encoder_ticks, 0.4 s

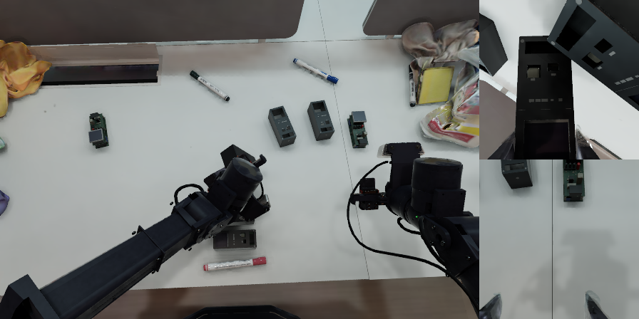R joints 1 74 56 -35 -1 0, 344 -300 141, 57 1 -82, 1 -100 0, 56. L joints -45 111 79 -15 -26 113, 413 -4 97, 71 -14 -69, -34 80 -50, 39. Camera 158 -3 756, 38 -2 -93, -3 -100 1
2056,2886,2687,1646,2041,2047,56,1534,3312,2952,1876,1752,3331,39

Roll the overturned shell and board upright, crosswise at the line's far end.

2056,2886,2687,1646,2041,2047,57,1555,3443,3243,1543,1800,2991,0
